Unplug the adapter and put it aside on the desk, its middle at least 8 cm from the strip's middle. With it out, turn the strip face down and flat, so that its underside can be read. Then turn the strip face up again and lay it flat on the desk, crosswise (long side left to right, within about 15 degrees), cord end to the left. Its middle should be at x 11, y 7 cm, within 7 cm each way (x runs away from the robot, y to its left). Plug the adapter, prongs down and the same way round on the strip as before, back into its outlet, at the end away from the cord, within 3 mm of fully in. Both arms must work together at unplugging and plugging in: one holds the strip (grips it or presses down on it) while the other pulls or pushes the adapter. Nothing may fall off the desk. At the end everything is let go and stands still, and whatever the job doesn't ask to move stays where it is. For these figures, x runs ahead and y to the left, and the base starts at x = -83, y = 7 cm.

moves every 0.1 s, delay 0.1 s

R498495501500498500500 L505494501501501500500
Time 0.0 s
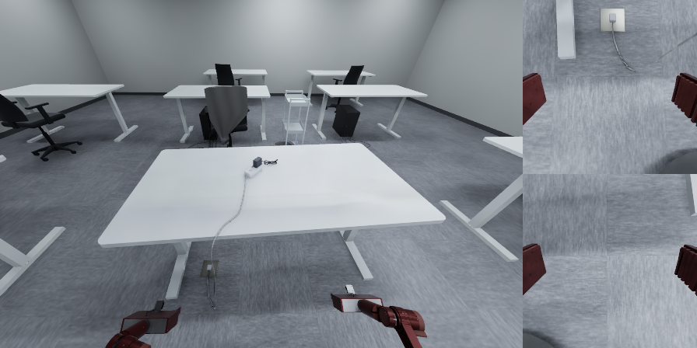C536 R597733325500588547600501498092e601649199 L402733317503587550600498498092e393645190 E500538

R497490501501497500500 L507490501501502500500
R495484501502495501500 L512485502502503500500
R493481501502494501500 L516481503502503499500
R489472502502491501500 L525471504503505499500
R485463503503488502500 L532461506505507499500
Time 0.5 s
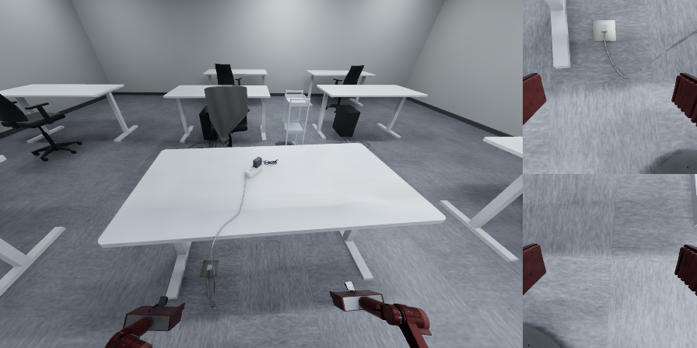C536 R592723326493587549600503509092e605648199 L411721319508584554600497491092e394645188 E500538

R482455504503487502500 L537456507506508499500
R480450505504485502500 L539453507506508499500
R479448505504484503500 L540452508506508498500
R479447505504484503500 L540452508506508499500
R479447505504484503500 L541452508506508499500
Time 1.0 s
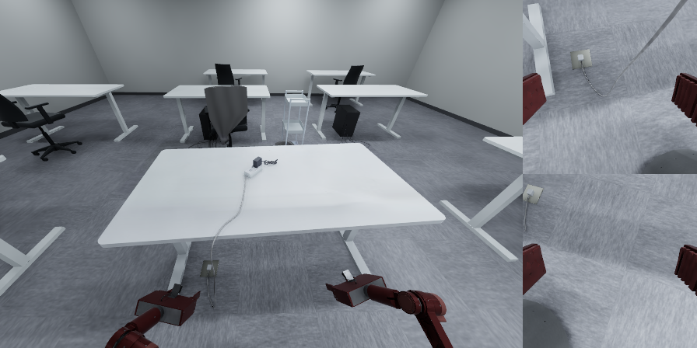C536 R582699328476583550594507534092e613647201 L431698323518577561597496477092e396644187 E500538

R479447506504484503500 L541452508506508498500
R479447506505484503500 L540451509506508498500
R479447506505485503500 L540452509506509499500
R479447506504485503500 L541452509506509499500
R479447506504484502500 L541452509506508499500
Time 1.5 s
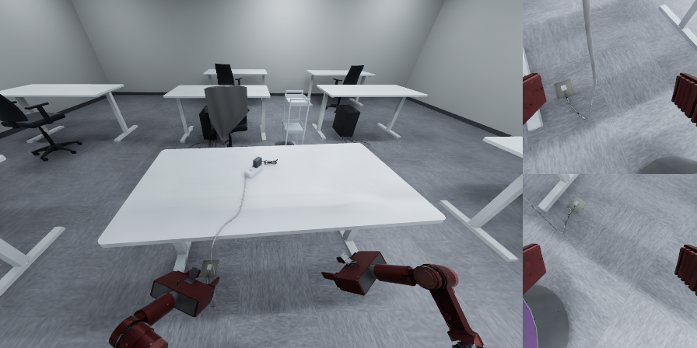C536 R569670330456578545578509561092e620645214 L453671326530569566592496461092e401646194 E500538

R479446507505484503500 L541451509506508499500
R478447506505484503500 L541451509506508498500
R476448506505482503500 L539451512506508498500e505504540
R473448506505481504500 L538451514506508499500e503502548
R472457504505480504500 L527453522505506500500
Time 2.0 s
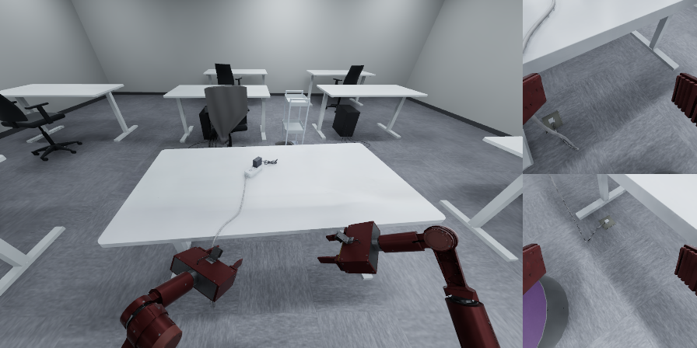C536 R555639333437570532550505586092e620641238 L478641332544559568584499446092e409648214 E500538

R472463503506480504500 L519455530504504499500
R476472503504483503500 L509465531
R481481502503486503500 L501475528e493492550
R487487502503491502500 L499484519e485493540
R493493502502495501500e487498509 L499490512
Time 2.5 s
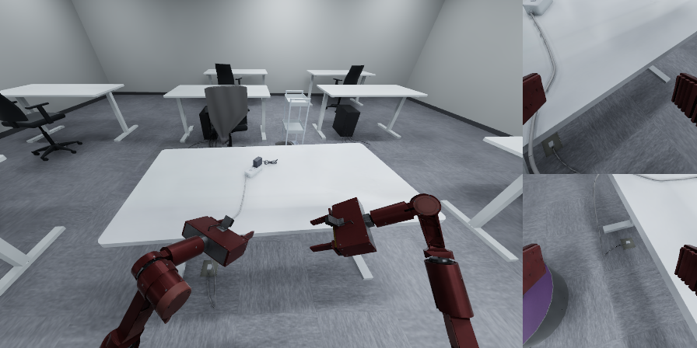C537 R543626334426565518524501597092e616636254 L484624344548556568582499443092e413646237 E500538

R497497502e490500504 L499497506
L498501502
L498503500
L499502500
L499502500
L498502500
L499502500
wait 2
B505501499
B510501499
B515502499
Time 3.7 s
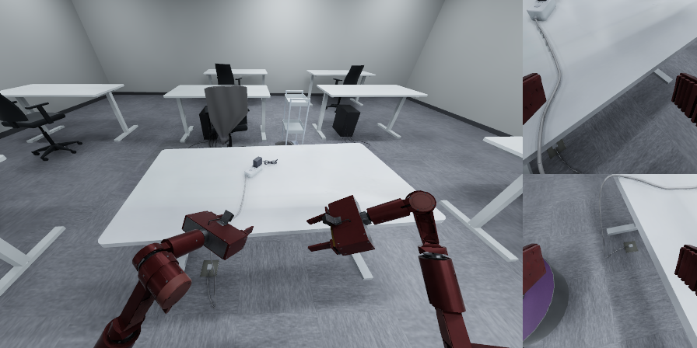C537 R541625335425564515520500598092e613635257 L484622346548556568582500443092e411645243 E500538

B518502500
B519503500
B520503500
B520503500
B520503500
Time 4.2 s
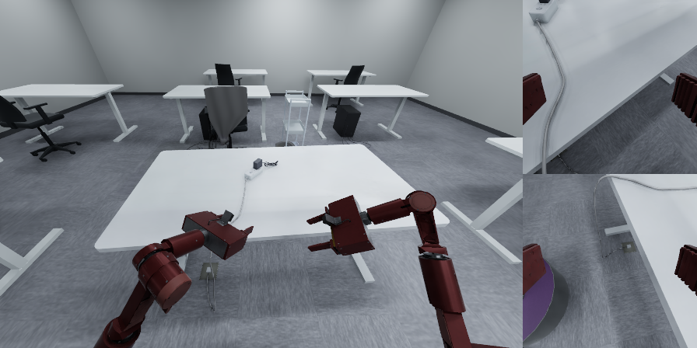C537 R539628336425564514518500598092e612639260 L482626347546556569583500444092e411649242 E500538

B520503500
B520503500
B519503500
B519503500
B519503500
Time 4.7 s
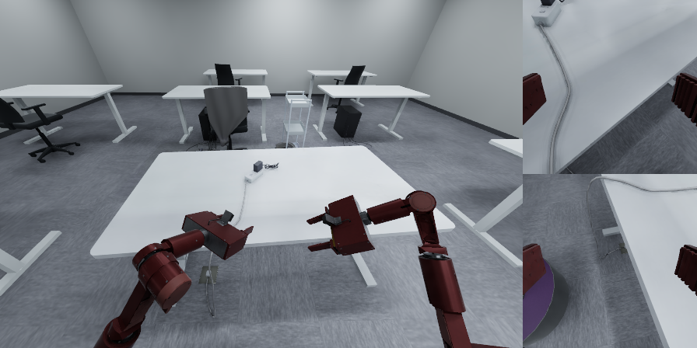C537 R540627336424564512516500599092e615637261 L483625346545556570584500446092e414647239 E500538

B520503500
B520503500
B520503500
B520503500
B520504500
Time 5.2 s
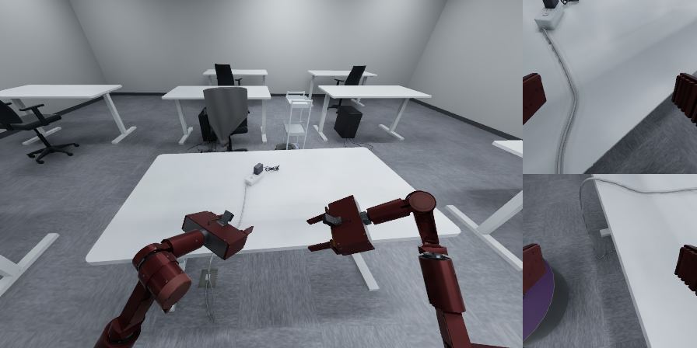C536 R538628338425564513517500598092e612638262 L481625348546556569583500445092e410648242 E500538

B520504500
B520504500
B520503500
B520503500
B519503500
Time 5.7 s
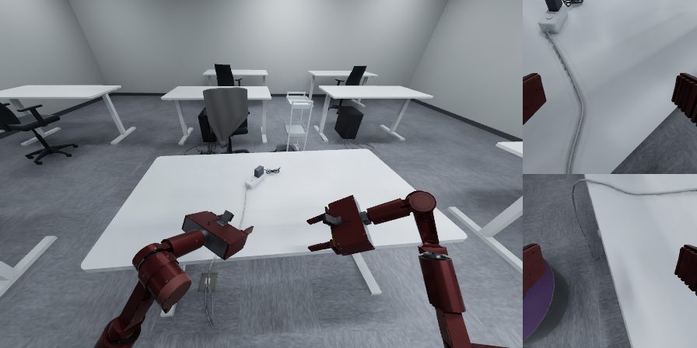C537 R540628338425564513517500599092e614639262 L482626348546556569584500445092e412648241 E500538

B519503500
B519503500
B520503500
B520503500
B520503500
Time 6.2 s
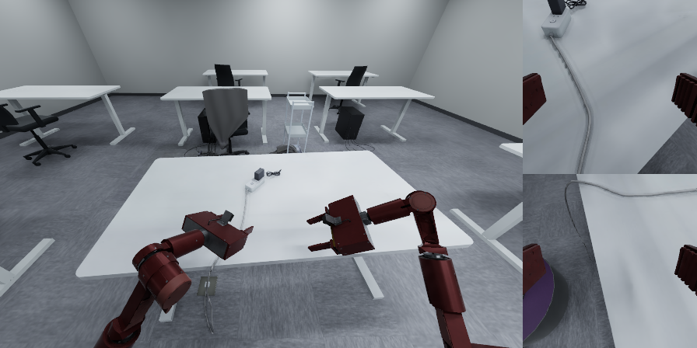C537 R544628336425564513517500599092e618638261 L486625347545556569584500445092e417648240 E500538

B520503500
B520503500
B520503500
B520503500
B520503500
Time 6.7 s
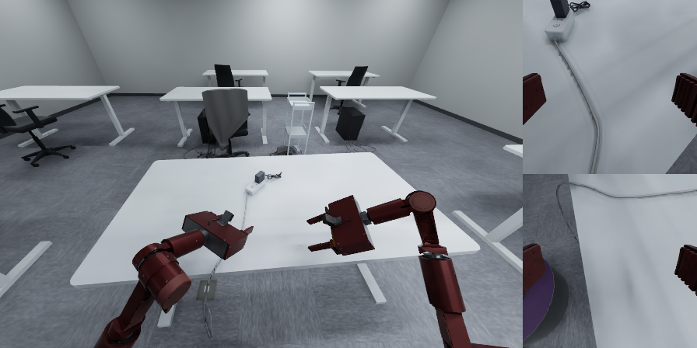C537 R540627339425564513517500599092e614638263 L483625349545556569584500445092e413647242 E500538

B519503500
B519504500
B519504500
B520504500
B520503500
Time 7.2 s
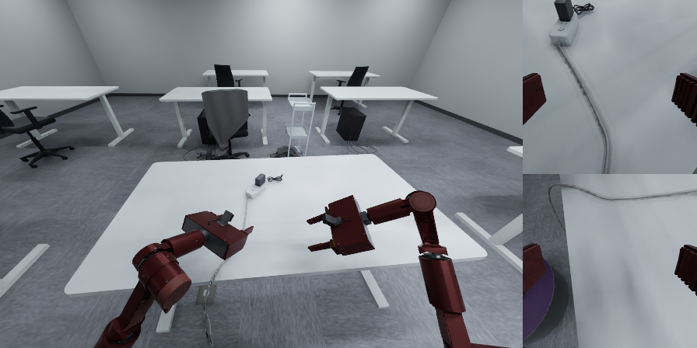C538 R539628336425564513517500599092e613638260 L482625346545556569584500445092e412648240 E500538

B520503500
B520503500
B520503500
B520503500
B520503500
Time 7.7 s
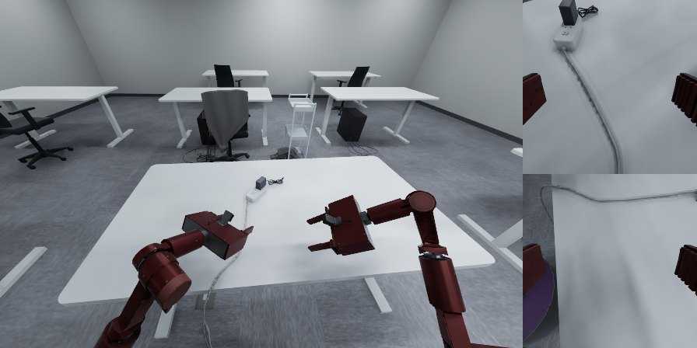C537 R538625340424564512516500599092e613635265 L481622350545556570584500446092e412645243 E500538

B520503500
B520503500
B519503500
B519503500
B519503500
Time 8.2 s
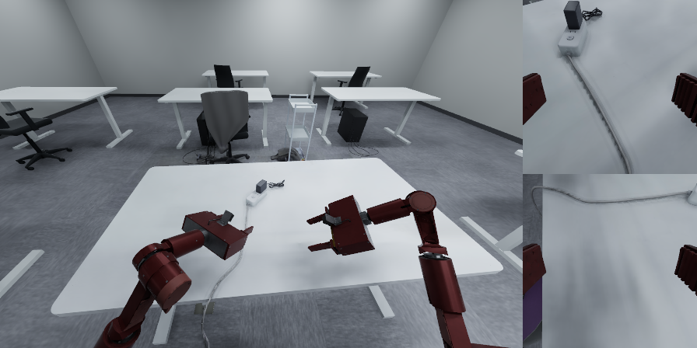C538 R542628333424564513516500599092e616639257 L484626343545556570584500446092e415649236 E500538

B520503500
B520503500
B520504500
B520504500
B520504500
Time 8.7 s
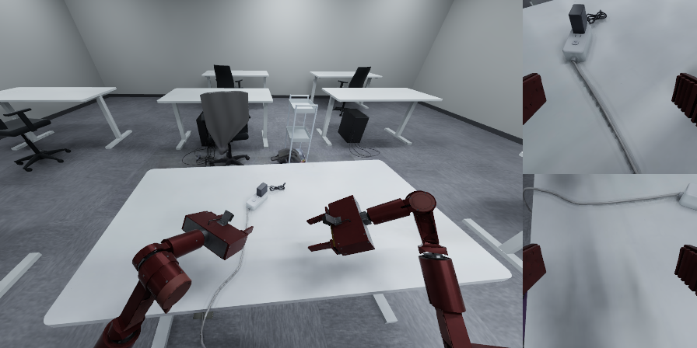C537 R541629332425564513517500599092e615640256 L483627342546556569584500445092e414649236 E500538

B520503500
B520503500
B520503500
B519503500
B519503500
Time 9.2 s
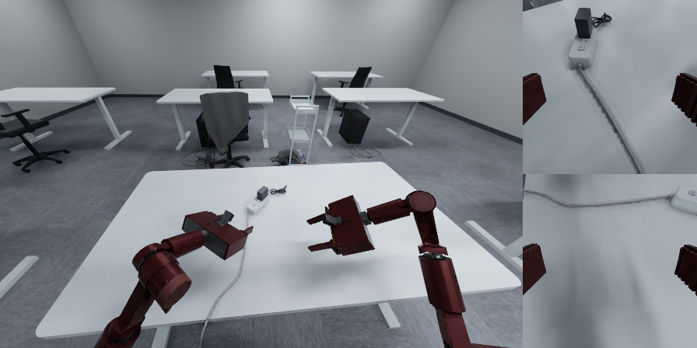C537 R541626337425564513517500599092e615637261 L484624347546556569584500445092e414647241 E500538

B519503500
B520503500
B520503500
B520503500
B520503500
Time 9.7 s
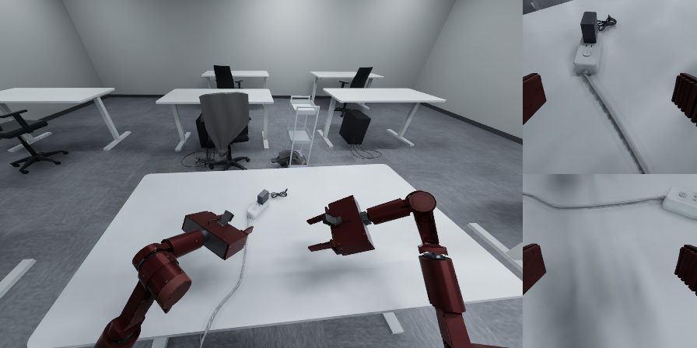C537 R539629339424564513517500599092e614640264 L482627349545556569584500446092e412649242 E500538

B520503500
B520503500
B520503500
B520503500
B519504500
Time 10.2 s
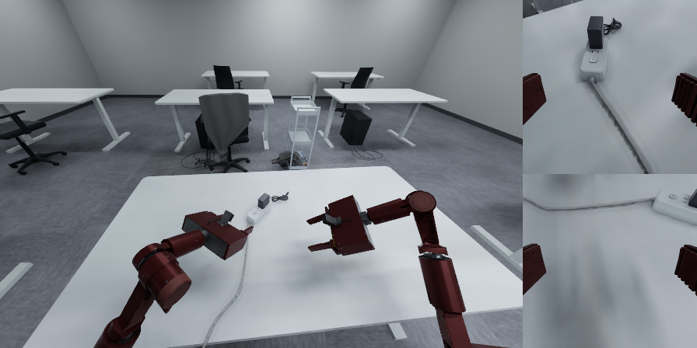C537 R540627336424564512516500599092e615638261 L483625346545556570584500446092e414647238 E500538

B519504500
B514503500
B510502500
B506501500
hold
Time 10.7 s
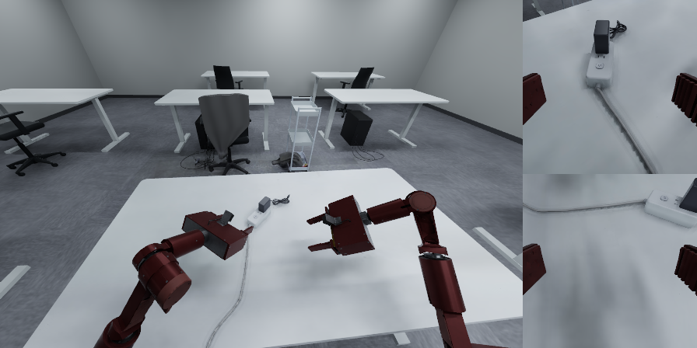C537 R540626338425564513517500599092e614637263 L482624349545556569584500445092e413647242 E500538

hold
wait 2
L501502503
L503505506
L506511513500501500500
L508515518501502500500e485498511
